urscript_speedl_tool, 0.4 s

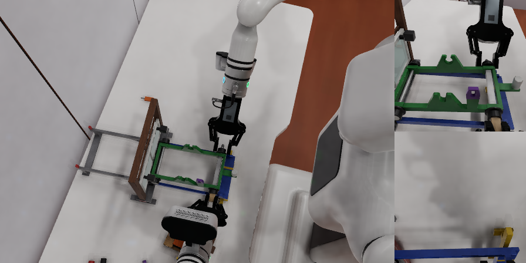R 62 880 312, -15 72 -68, 98 0 -22, 26. L 32 880 179, 21 66 72, 97 -7 -22, 13. Camera 949, 0 93 37, 100 0 0

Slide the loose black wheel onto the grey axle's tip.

speedl(in_tool([-0.002, 0.001, -0.054, 0.00, 0.00, 0.00]), a=5) # right
rq_move(159) # right
speedl(in_tool([0.001, 0.000, 0.000, 0.00, 0.00, 0.00]), a=5) # left
rq_move(255) # left
